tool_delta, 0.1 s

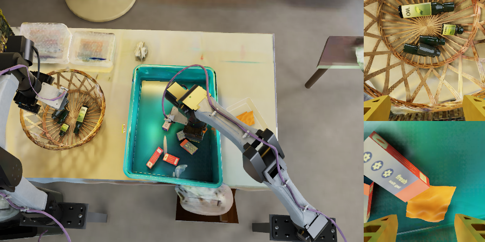R 57 1087 316, 12 99 -4, 29 1 96, 50. L -425 936 371, -3 100 5, -33 4 -94, 63. Camera 1116, 0 95 30, 100 0 0

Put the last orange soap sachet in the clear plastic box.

R502503509499501500501 L500500500500500500499
